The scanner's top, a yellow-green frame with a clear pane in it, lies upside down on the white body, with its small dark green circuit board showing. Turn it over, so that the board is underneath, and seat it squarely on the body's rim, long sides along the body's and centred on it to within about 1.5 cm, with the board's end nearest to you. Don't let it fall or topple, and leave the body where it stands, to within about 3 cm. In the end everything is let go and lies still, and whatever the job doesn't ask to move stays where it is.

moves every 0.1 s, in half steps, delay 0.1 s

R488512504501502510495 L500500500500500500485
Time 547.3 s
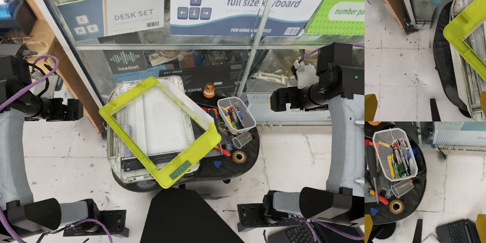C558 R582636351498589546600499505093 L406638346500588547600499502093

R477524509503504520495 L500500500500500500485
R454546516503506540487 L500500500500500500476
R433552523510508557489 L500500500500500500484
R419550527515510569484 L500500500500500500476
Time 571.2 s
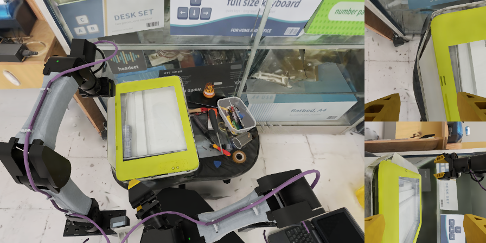C558 R463655294442508581498400508069 L426653379498590544600501502049

R507484491 L495466493506500497500
R507484491 L497466492508502497500
R507484491 L497466492508502497500
R507482491 L497468492508502497500
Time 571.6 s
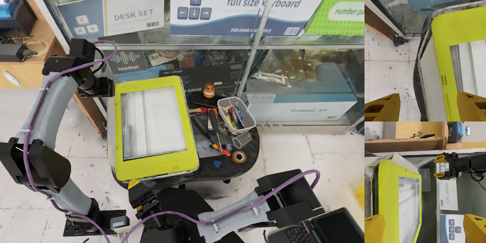C558 R463655294442508581498400508069 L426653378499590544600501502049

R507484491 L497468492508502499500
R507486493 L497468492508500499500
R505494495 L497468492508500499500
R505496495 L497468492508500499500
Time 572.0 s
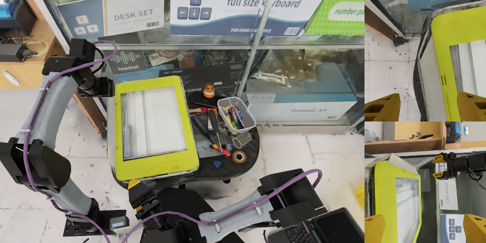C558 R463653293442507581500400509069 L426653378499590544600501502049

R505496495 L497468492508500499500
R505496495 L497468492508500497500
R505496495 L497470494506500499500
R505496495 L497478496
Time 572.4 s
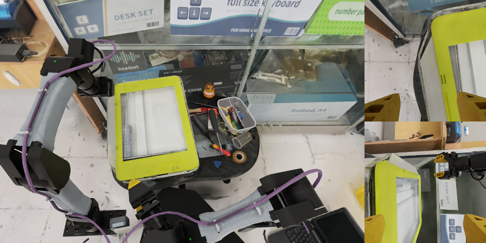C558 R463654293442508581500400509069 L426651378499589545600500502049

R503496496 L498488498
R502498498 L497492496
L498492498
L498492498
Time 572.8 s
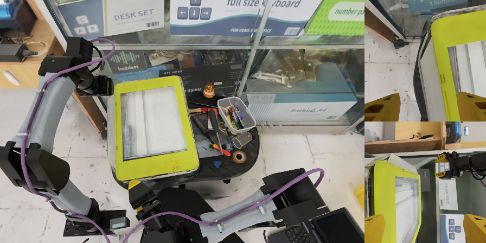C558 R464653293442508581499400509069 L426650378499589546600500502049

L498492498
L498492498
L498492498
L498492498
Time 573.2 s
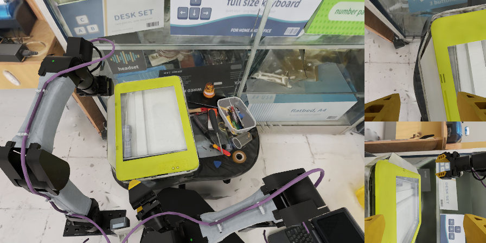C558 R464653293442509581498400509069 L426650378499589546600500502049

L498492498
L498492498
L498492498
L498492500
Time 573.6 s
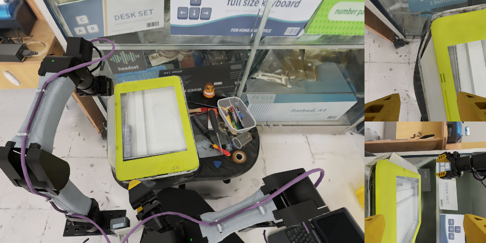C558 R464653293442509581498400509069 L426650378499589546600500502049

L498496500
L498496500
hold
hold
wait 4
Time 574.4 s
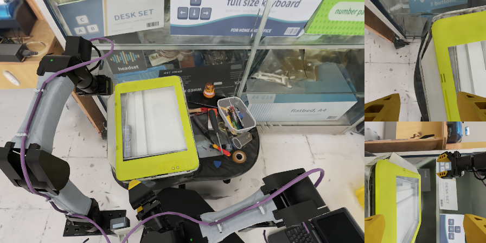C558 R464653293442509581498400509069 L425649378499589546600500502049

done
